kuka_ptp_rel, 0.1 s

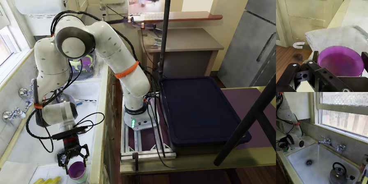R joints 19 27 -2 -144 84 107 8, 276 322 101, -33 89 -31, 94 35 0, 77. Camera 4 626 862, -4 -74 -67, -100 5 0

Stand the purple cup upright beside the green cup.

PTP_REL {A1 0.02, A2 -1.28, A3 -0.06, A4 -0.59, A5 -0.27, A6 -0.07, A7 0.73}
GRIP(36.0)
